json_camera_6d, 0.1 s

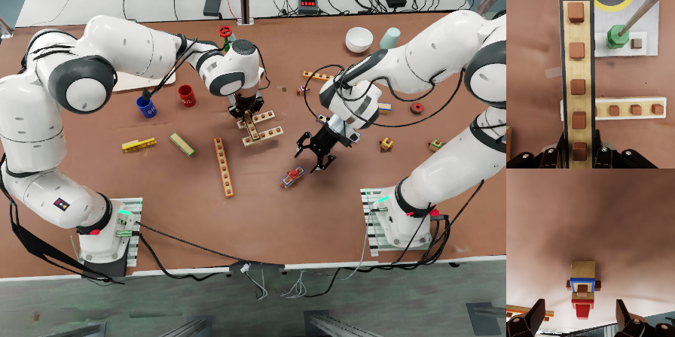R 188 -15 1054, -54 70 47, 65 70 -31, 80. L -25 -203 1121, 1 39 92, 94 -33 13, 32. Camera 1030, -1 -39 -92
{"right": {"position": [0.188, -0.015, 1.054], "rotation": [0.543, -0.141, 0.828, 0.647, 0.699, -0.305], "gripper": 0.080}, "left": {"position": [-0.025, -0.203, 1.121], "rotation": [-0.352, -0.861, 0.368, 0.936, -0.328, 0.128], "gripper": 0.032}}

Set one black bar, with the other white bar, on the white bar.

{"right": {"position": [0.188, -0.015, 1.054], "rotation": [0.542, -0.141, 0.828, 0.648, 0.697, -0.306], "gripper": 0.080}, "left": {"position": [-0.010, -0.194, 1.130], "rotation": [-0.360, -0.859, 0.366, 0.933, -0.335, 0.130], "gripper": 0.000}}
